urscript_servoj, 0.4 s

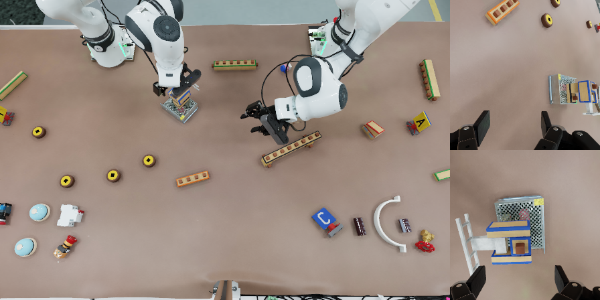R joints 40 0 10 -135 0 122 2, 275 -191 162, -15 -18 -97, 75 -66 1, 86. L joints 16 23 -54 -132 -61 154 53, 417 101 135, -10 -72 -69, -47 -57 67, 66. Camera 861 37 1038, -35 -2 -94, -1 100 -2
servoj([0.6927, -0.0078, 0.1802, -2.3524, 0.0064, 2.1236, 0.0396]) # right
rq_move(6) # right
servoj([0.2742, 0.4078, -0.9457, -2.2982, -1.0564, 2.6908, 0.9167]) # left
rq_move(63) # left

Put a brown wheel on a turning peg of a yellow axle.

servoj([0.6257, -0.0640, 0.1230, -2.3220, -0.0173, 2.0821, 0.0791]) # right
rq_move(7) # right
servoj([0.2226, 0.3289, -0.8734, -2.3226, -0.8953, 2.7222, 0.8768]) # left
rq_move(65) # left
